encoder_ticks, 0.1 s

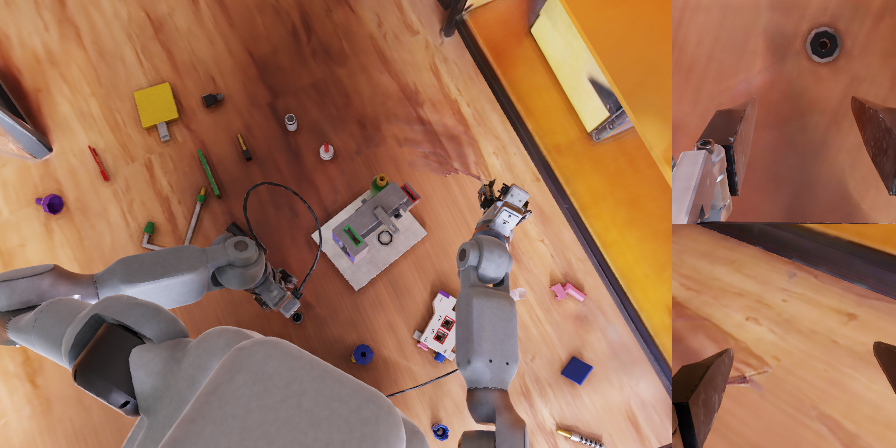R joints -48 73 0 73 39 -23 28, 629 -187 143, 77 -5 -64, -6 -100 -1, 77. L joints 78 -41 7 -112 38 20 57, 168 155 94, -2 -26 -97, -96 26 -5, 51. Camera 122 3 1427, 19 10 -98, 46 -89 0
1504,2880,2043,2879,2496,1785,2362,77,2933,1576,2129,770,2484,2277,2700,51

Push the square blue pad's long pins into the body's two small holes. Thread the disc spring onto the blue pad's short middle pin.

1515,2861,2012,2880,2529,1799,2379,76,2914,1564,2157,773,2512,2280,2722,50
